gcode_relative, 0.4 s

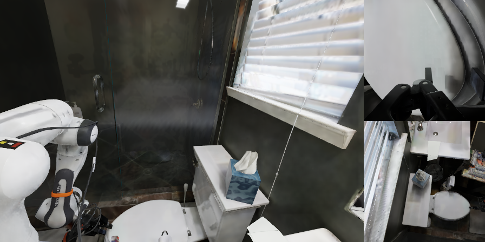R 342 -11 -343, 17 -74 -65, -15 63 -76, 50. Camera -182 -355 558, 93 -2 -38, 1 -100 8

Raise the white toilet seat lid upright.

G91 G1 X0.5 Y-0.1 Z0.9 A0.0 B0.0 C0.0 S50.1
